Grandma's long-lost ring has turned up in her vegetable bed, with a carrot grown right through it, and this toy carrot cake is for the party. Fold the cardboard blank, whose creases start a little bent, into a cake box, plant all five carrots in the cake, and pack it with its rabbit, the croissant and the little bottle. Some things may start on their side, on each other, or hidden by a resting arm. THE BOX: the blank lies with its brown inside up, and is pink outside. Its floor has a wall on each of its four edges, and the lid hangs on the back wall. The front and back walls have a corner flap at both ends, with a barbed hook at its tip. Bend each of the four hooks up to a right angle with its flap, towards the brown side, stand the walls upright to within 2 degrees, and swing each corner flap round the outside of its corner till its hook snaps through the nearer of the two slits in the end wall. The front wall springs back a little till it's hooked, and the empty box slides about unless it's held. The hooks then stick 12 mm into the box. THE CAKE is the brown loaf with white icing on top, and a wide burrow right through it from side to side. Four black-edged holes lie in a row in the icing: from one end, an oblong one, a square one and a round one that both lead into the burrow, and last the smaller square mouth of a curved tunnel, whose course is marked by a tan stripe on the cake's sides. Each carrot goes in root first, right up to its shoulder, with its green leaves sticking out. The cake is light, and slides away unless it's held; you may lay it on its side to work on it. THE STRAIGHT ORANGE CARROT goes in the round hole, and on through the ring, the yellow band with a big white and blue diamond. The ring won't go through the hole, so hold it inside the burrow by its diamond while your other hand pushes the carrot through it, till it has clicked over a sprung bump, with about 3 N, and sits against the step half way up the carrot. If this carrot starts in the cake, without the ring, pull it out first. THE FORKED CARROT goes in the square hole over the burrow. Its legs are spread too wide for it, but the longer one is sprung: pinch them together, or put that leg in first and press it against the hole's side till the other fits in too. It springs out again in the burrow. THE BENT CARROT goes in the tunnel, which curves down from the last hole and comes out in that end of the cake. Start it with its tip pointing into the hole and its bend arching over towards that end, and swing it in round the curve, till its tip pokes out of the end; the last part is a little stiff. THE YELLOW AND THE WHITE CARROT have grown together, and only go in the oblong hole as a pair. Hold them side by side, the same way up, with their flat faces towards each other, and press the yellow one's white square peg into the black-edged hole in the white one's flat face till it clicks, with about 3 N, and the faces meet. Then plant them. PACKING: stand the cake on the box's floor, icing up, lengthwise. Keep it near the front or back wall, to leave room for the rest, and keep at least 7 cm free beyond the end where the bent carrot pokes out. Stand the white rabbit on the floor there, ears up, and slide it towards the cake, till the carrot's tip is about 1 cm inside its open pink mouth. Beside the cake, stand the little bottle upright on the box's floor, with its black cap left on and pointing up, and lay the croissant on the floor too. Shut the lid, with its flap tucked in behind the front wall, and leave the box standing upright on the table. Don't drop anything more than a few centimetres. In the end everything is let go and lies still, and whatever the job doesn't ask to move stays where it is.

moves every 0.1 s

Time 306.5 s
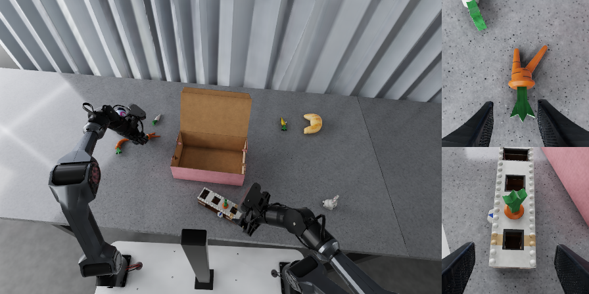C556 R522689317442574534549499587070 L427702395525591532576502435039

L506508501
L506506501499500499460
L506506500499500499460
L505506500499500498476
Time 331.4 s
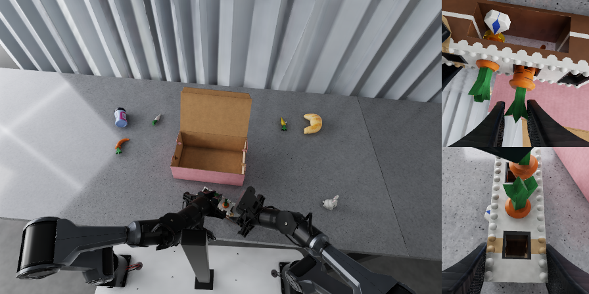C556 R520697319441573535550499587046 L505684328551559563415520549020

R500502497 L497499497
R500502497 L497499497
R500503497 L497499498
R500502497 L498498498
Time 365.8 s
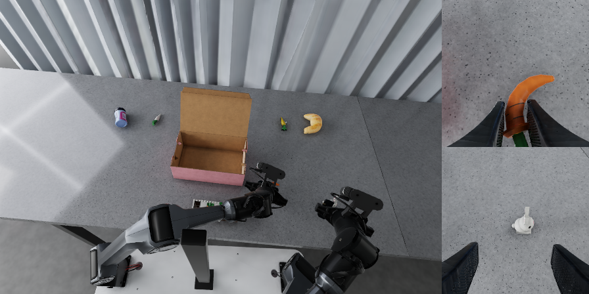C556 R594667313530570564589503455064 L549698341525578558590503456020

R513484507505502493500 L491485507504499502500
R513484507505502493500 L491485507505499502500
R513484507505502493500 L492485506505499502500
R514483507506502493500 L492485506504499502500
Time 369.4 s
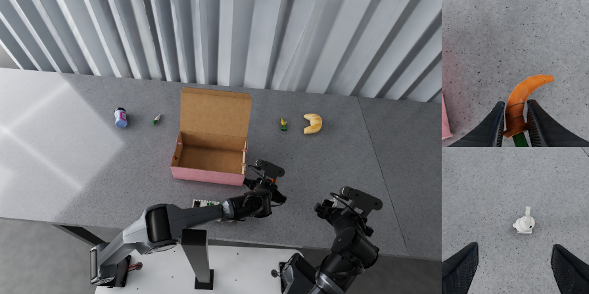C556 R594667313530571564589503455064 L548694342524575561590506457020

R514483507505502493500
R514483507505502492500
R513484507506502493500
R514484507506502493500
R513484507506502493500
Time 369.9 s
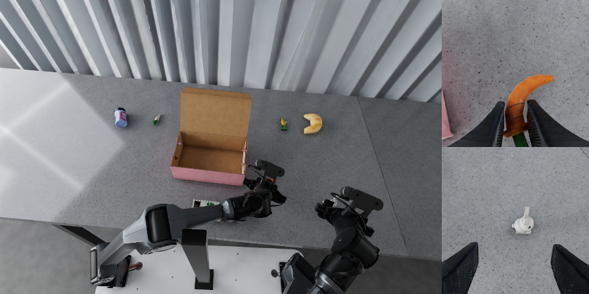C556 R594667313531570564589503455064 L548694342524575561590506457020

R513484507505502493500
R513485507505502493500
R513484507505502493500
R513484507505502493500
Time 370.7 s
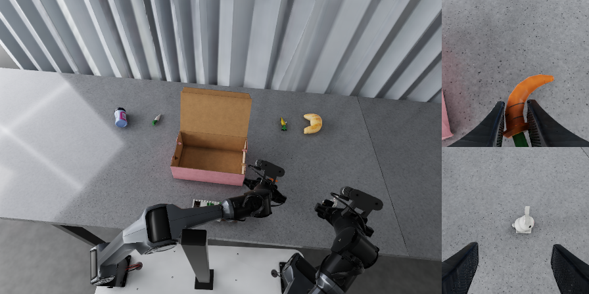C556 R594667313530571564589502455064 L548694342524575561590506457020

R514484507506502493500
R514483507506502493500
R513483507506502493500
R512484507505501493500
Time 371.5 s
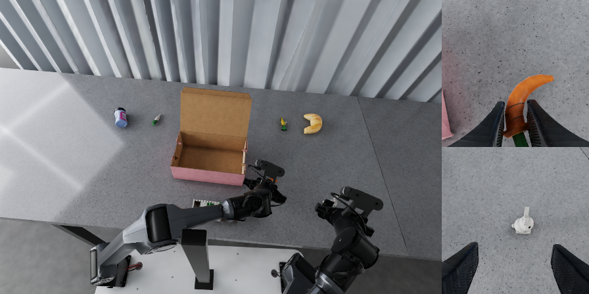C556 R594667313530571564589502455064 L548694342524575561590506457020

R513484507505502493500
R513484507506502493500
R513484507506502493500
R513484507506502493500
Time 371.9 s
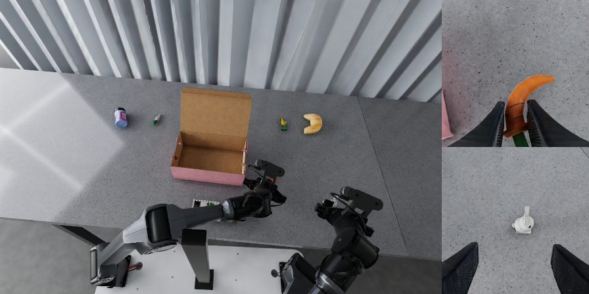C556 R594667313530571564589503455064 L548694342524575561590506457020

R513484507505502493500
R513484507505502493500
R513484507506502493500
R513484507506502493500
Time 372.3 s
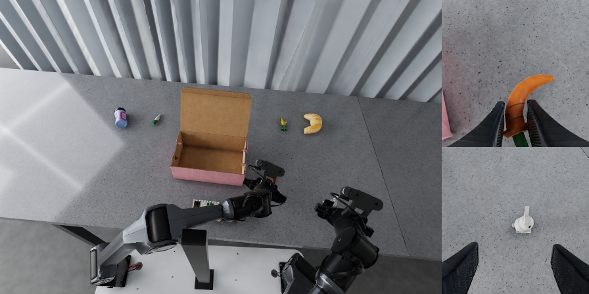C556 R594667313531571564589503455064 L548694342524575561590506457020

R513484507505501493500
R513484507505501493500
R513484507505502493500
R512484507505502493500
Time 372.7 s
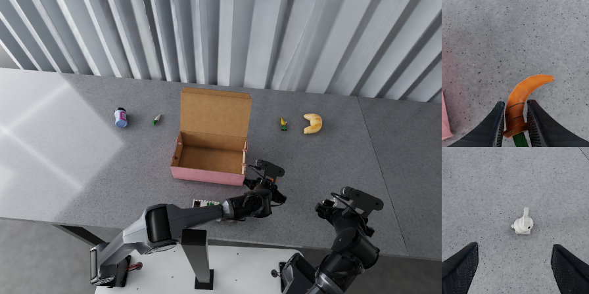C556 R594667313531571564589502455064 L548694342524575561590506457020

R512484507505502493500
R513484507505502493500
R513484507506502493500
R517479509507502491500
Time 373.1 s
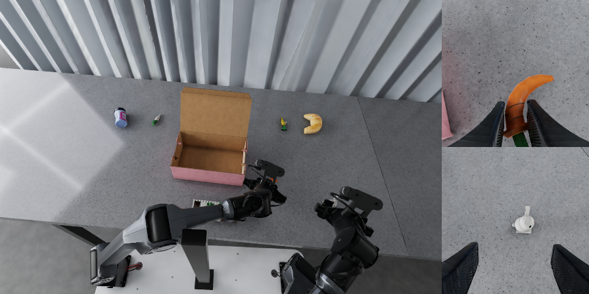C556 R594667313530571564589502455064 L548694342524575561590506457020

R520475511508503489500
R523472513510503487500
R524470513510503487500
R521473511509503489500
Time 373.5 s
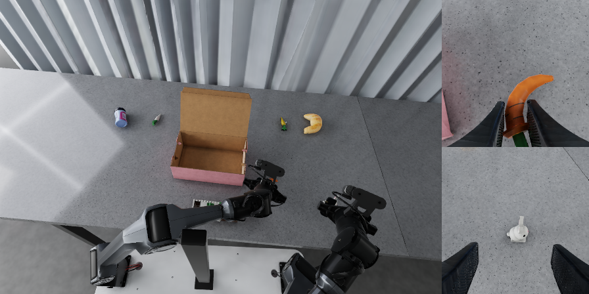C556 R596664314535567566589500454064 L548694342524575561590506457020

R518477510507502490500
R515481509506502492500
R513483508505502493500
R509490505503501496500
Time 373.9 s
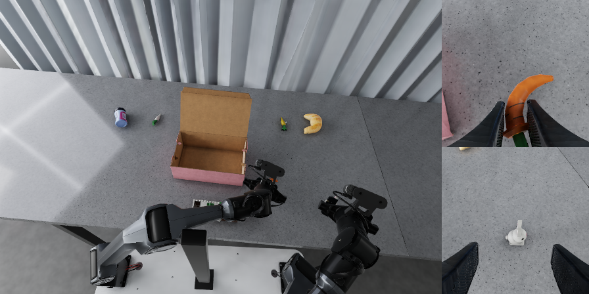C556 R596663314535566567589499454064 L548694342524575561590506457020

R504496502501501499500
R504496502
R506494503502501497500
R509491505503501496500
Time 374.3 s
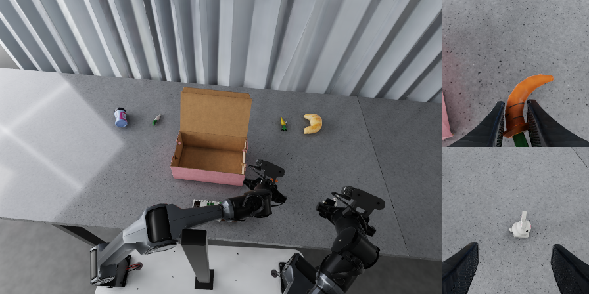C556 R595666313532569565589502454064 L548694342524575561590506457020

R510489505504501495500
R510488506504501494500
R511488506504501494500
R512488506504502494500
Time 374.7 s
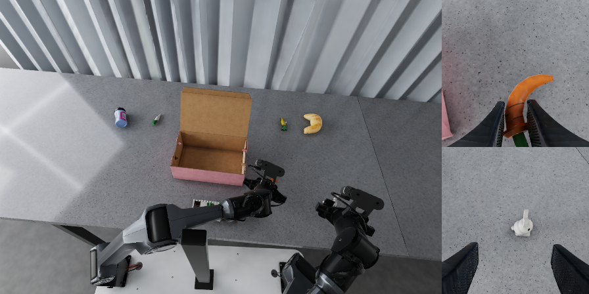C556 R594666313531570565589502455064 L548694342524575561590506457020

R512487506504502494500
R511487506504502494500
R512487506504502494500
R512487506505502493500
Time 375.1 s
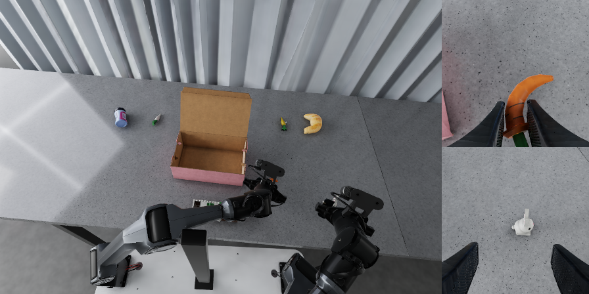C556 R594666313531570564589502455064 L548694342524575561590506457020

R513487506505502493500
R513487506505502493500
R513487506505502493500
R513487506505502494500
R512486507505502493500
R512486507505501493500
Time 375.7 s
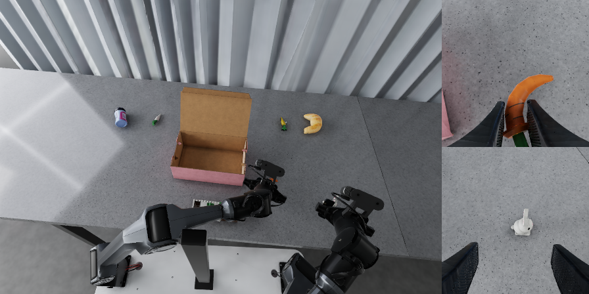C556 R594666313531570564589502454064 L548694342524575561590506457020

R512487506505501494500
R513486506505502493500
R512487507504501493500
R512487506504502494500
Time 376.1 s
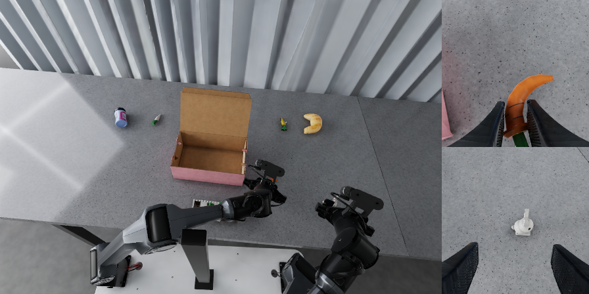C556 R594666313531570565589502455064 L548694342524575561590506457020

R512487506505502494500
R513487506505502494500
R512487506505502494500
R512487506504502494500
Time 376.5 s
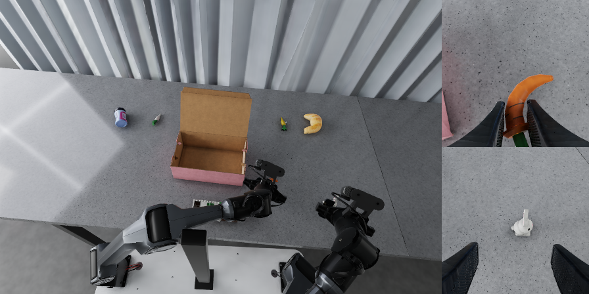C556 R594666313531569565589502455064 L548694342524575561590506457020

R511487506504502494500
R512487506504502494500
R512487506504502493500
R513487506505502493500
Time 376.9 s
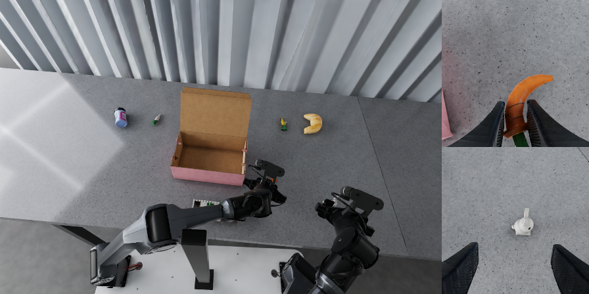C556 R594666313531570564589502455064 L548694342524575561590506457020

R513486506505502493500
R513486507505502493500
R512486507505501493500
R512486507505501493500
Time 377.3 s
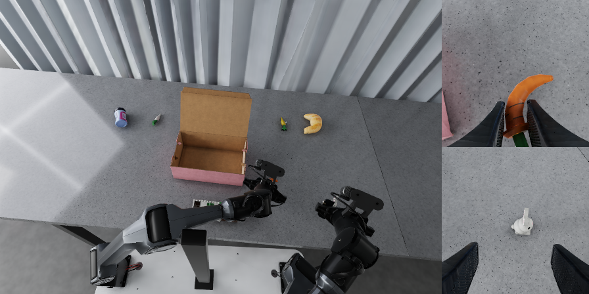C556 R594666313531570564589502455064 L548694342524575561590506457020

R512486507505501493500
R512486507505502494500
R513486507505502494500
R512486507505502494500
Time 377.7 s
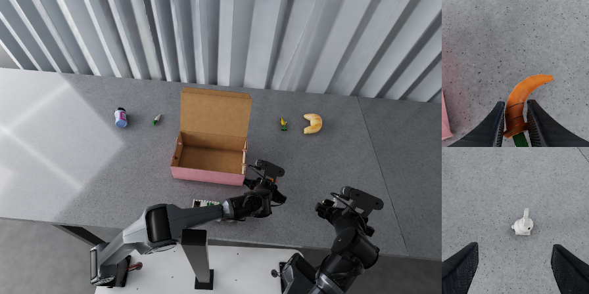C556 R594666313531570564589502455064 L548694342524575561590506457020

R512486507505502494500
R512486507505502494500
R513486506505502493500 L500503500499499501500
R512486506505502493500 L500505500
R512486507505501493500 L499512500498497504500
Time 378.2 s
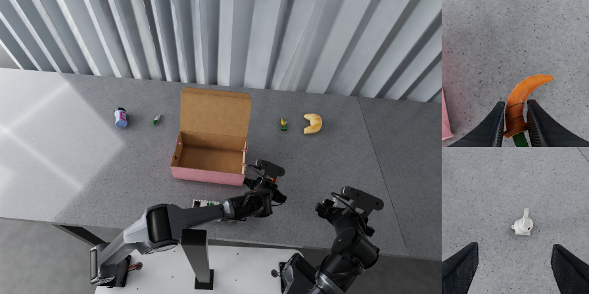C556 R594666313531570564589502455064 L548694343523576562591507458020

R512486507505502493500 L499518499497496506500
R512487507505501493500 L498522499497495508500
R513486507505502494500 L498524498496495509500
R513486507505502493500 L498523498497496507500
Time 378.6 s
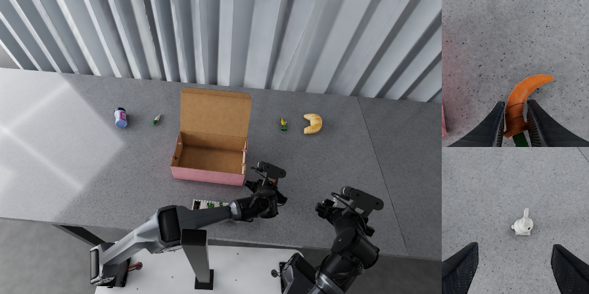C556 R594666313531570564589502455064 L548700343513578561592513464020

R512486507505502493500 L498522498497497506500
R513486506505502493500 L498516498498499503500
R513486507505502493500 L498510498
R513486507505502493500 L498505498499500500516
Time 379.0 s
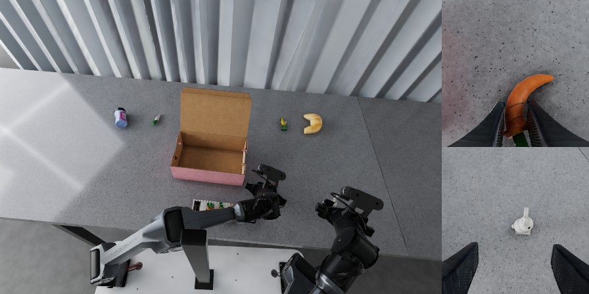C556 R594666313531570564589502455064 L547705343510579560592515465026

R512486507505501494500 L499504498499500500516
R513486507505502493500 L499503498499500500509
R513486507505501493500 L499502498
R513486507505502493500 L499502498
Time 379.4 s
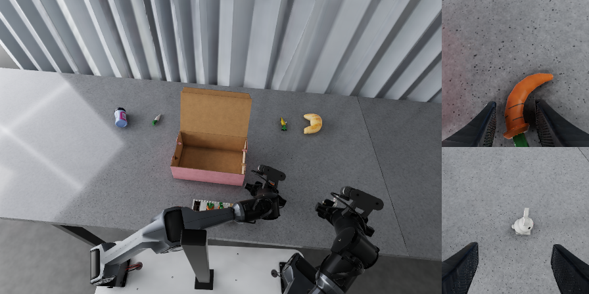C556 R594666313531570564589502455064 L547705343510579560592515465035

R513486507505502493500 L499502498
R512486507505502494500 L499502498
R513486507505502493500 L499501498
R513486507505502493500
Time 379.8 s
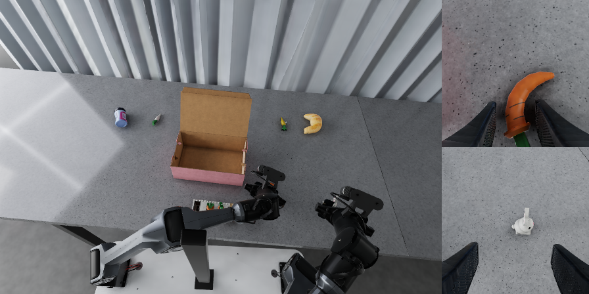C556 R594666313531570564589502455064 L547706343509580560592515465035

R513486507505502493500
R513486507505502493500
R513486507505502493500
R513486507505502493500
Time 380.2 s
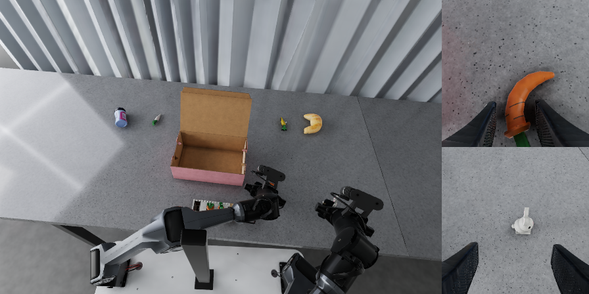C556 R594666313531570564589502454064 L547706343510580560592515465035

R513486507505502493500
R513486507505501493500
R513485507505501493500
R513486507505501493500
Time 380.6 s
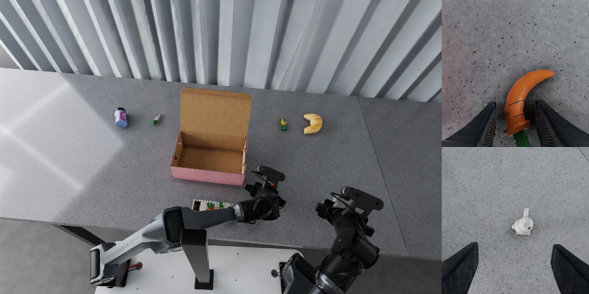C556 R594666313531570564589502455064 L547706343510580559592515465035

R512486507505502493500
R512486507505502494500
R513486507505502494500
R514486506505502493500
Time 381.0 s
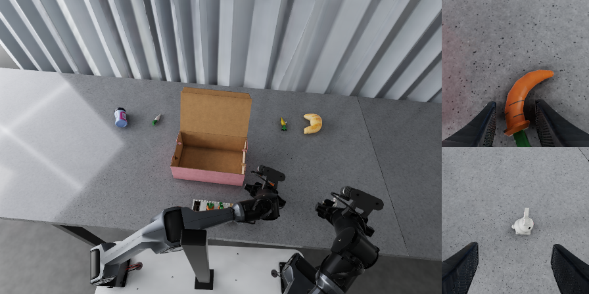C556 R594666313531570564589502454064 L547706343510580559592515465035

R513486507505501493500
R512486507505501493500
R512487507505502493500
R512487506504502494500
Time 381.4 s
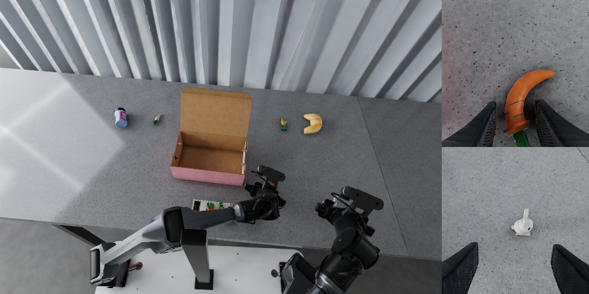C556 R594666313531570564589502455064 L547706343510580560592515465035

R513487506505502494500
R513486507505502494500
R512486507505502493500
R511487507504502494500
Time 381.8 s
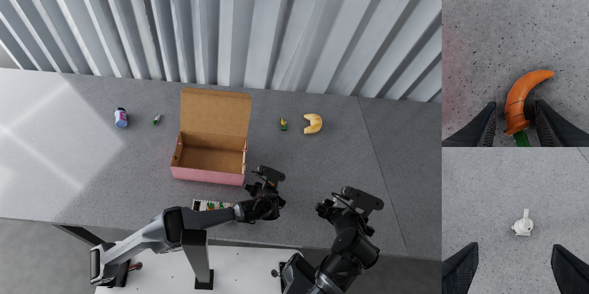C556 R594666313531570564589502455064 L547706343510580560592515465035

R512487506504502494500
R513486506505502493500
R513486507505502493500
R513486507505501493500
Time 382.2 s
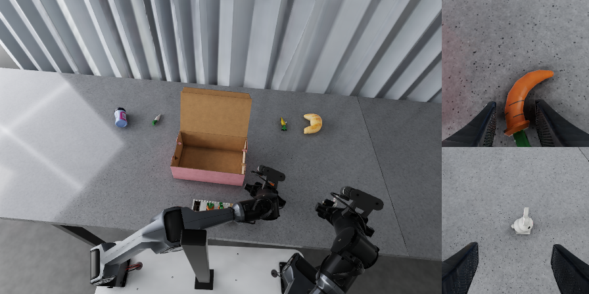C556 R594666313531570564589502454064 L547706343510580560592515465035

R513486507505501493500
R513486507505501493500
R512486507505502494500
R512487507505502494500
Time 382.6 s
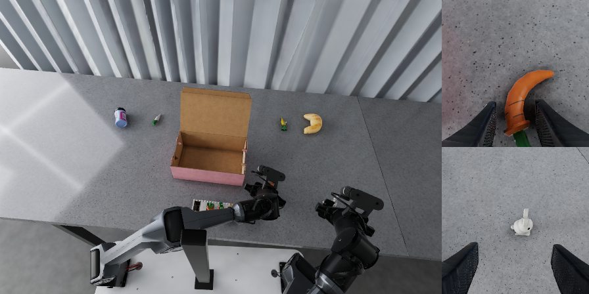C556 R594666313531570564589502455064 L547706343510580560592515465035

R512486507505502494500
R511471507505501494500
R511456508504501494500
R495453523502493500500
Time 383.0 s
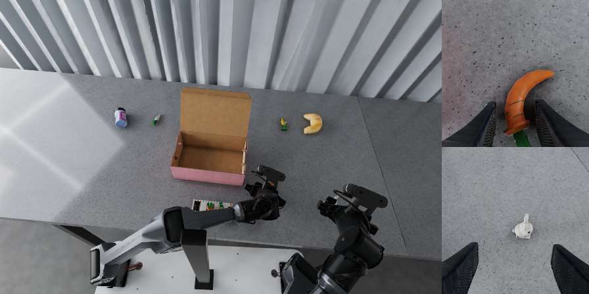C556 R592658314528570566591503458064 L547706343510580560592515465035

R481460538499486506500
R465476546497482509500
R454487548496480509500
R446500542495481508500
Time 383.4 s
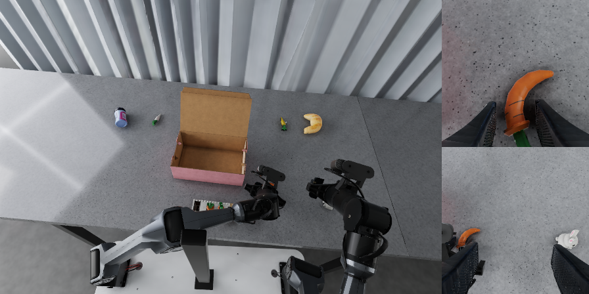C556 R579655326503577564597514478064 L547706343510580560592515465035

R442509535493481506500
R441518525491483503500
R442522520490483501500
R450526514492487499500
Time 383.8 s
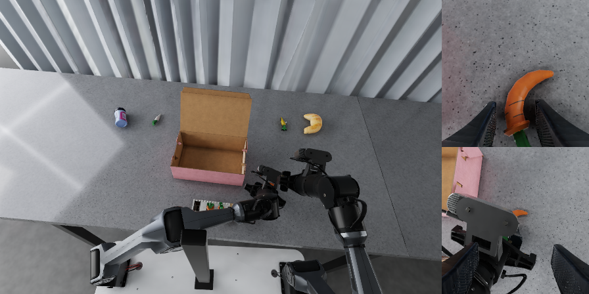C556 R557664332484586548598520497064 L547706343510580560592515465035

R471516512497492498500
R490506513502497497500
R501495514507500498500
R503492514508500498500
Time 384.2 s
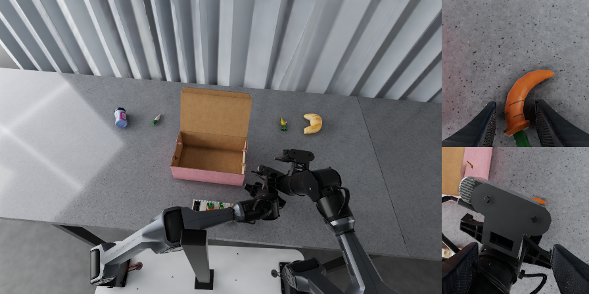C556 R552669331482590540598520500064 L547706343510580560592515465035

R503492514508500498500
R503492514508500498500
R503492514508500498500
R503492514508500498500
R503492514508500498500
R502493511506500498500
R501495507504500498500
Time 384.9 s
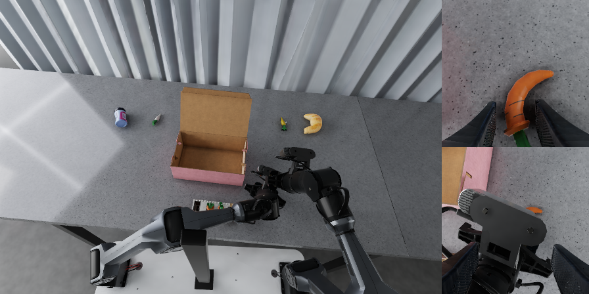C556 R553668334484588544598518501064 L547706343510580560592515465035

R501497504
R500497504
R500497504
R500497504
R500497503
R500497503
R500497503
R500496503
R500497503
R500497503
R500497503
R500497503
R500497503
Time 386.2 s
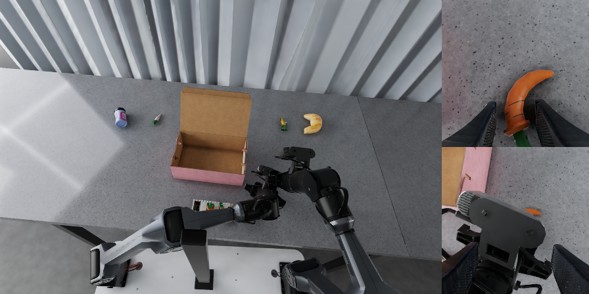C556 R553668334484588545599517501064 L547706343510580559592515465035

R500497502
R500498501
hold
hold
R499484501508500503500
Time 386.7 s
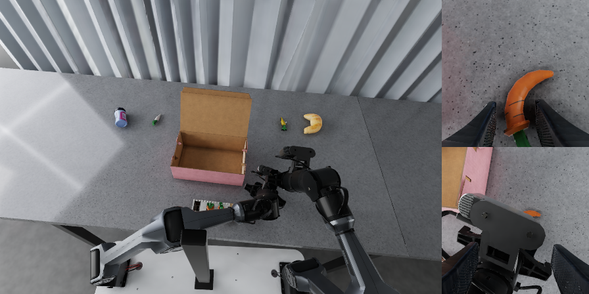C556 R553667335484587546599517501064 L547706343510580559592515465035

R499468501515500505500
R491483500508498503500
R491493499503498502500
R494501499
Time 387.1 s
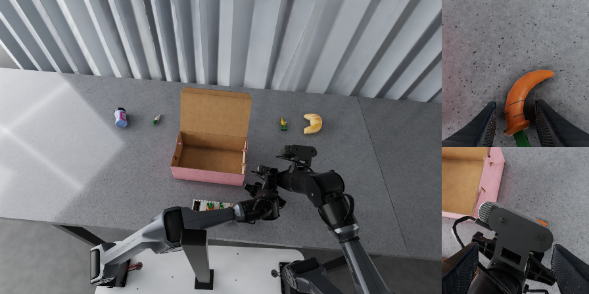C556 R551662335481583553598520504064 L547706343510580559592515465035

hold
hold
hold
R507500501501501499500
R514499501
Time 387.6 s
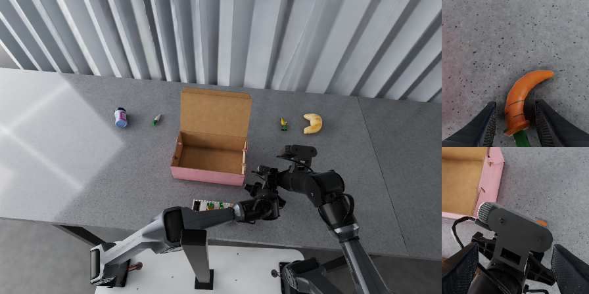C556 R552662335482583553598519503064 L547706343510580559592515465035

R533498502505502497500
R547496501507503496500
R556494499509503496500
R558493499510503496500
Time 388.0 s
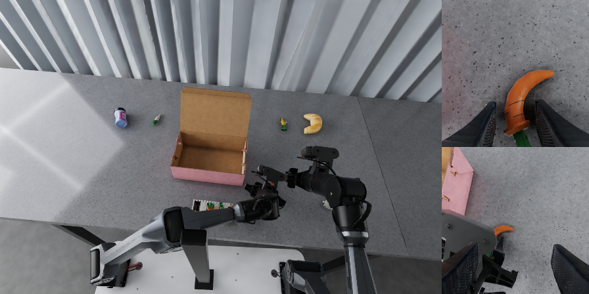C556 R569661336489580559599514499064 L547706343510580559592515465035

R545494500509501497500 L499492498501501499500
R531495500508500498500 L499483496501502497500
R514496500505499499500 L499463493504506492500
R503497500504498501500 L500447491507509487500
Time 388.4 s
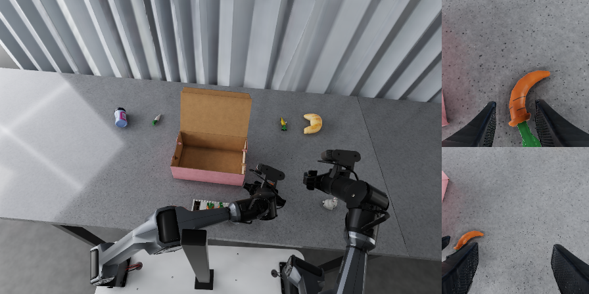C556 R580660335494577563600510498064 L546698341516578560592511462035

R497497500502499502500 L501434494512513481535
R495498500502499502500 L502427498515516476535
R494498500502499503500 L494436503514516481520
R494498500502499503500 L486445508512514487500
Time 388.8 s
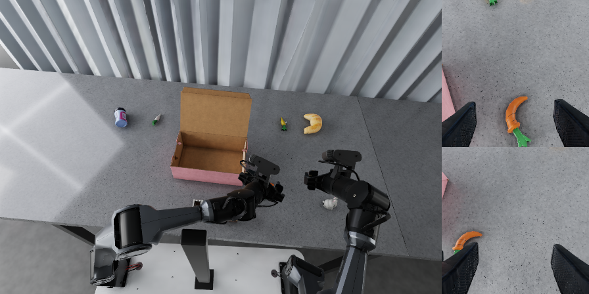C556 R581660335494577564600509499064 L544675339543563565585497447069

R494498500502499503500 L468464515507510500500
R494498500502500503500 L456478518503507510500
R494498500502500503500 L447489514499508518500
R494498500502500503500 L442497509496509521500
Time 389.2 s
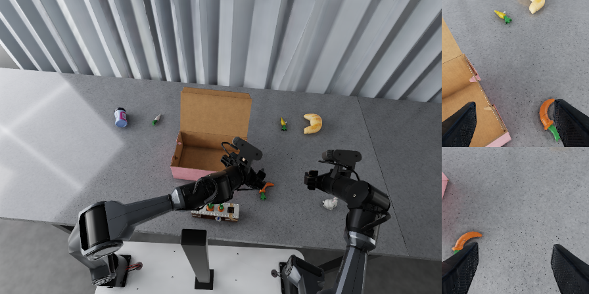C556 R581660335494577564600509499064 L528663345542564564580507440069

R494498499501499503500 L440503501494512522500
R494498499501499503500 L441506494492515522500
R489505501499499504500 L445510484491521519500
R484512503496499506500 L448513477490526517500
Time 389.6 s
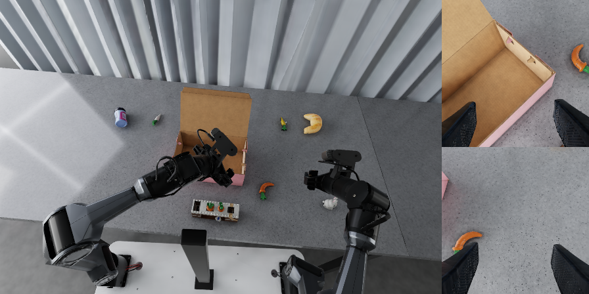C556 R580661335493577563600510499064 L505660342536577553564521426069

R486511503497499506500 L471514483492519510500
R491508502498500505500 L493513492494511504500
R494504502499500503500 L508513499495504500500
R494503501500500503500 L512514502496501499500
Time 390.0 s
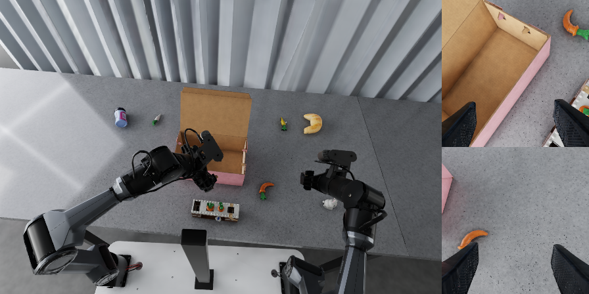C556 R578662336492578562599511499064 L497660339537581546552524418069

R495502501500500503500 L511514503496500499500
R496503501500500503500 L512514503495500499500
R496503501499500503500 L512513503496500498500
R495503501499500503500 L512513503496500498500
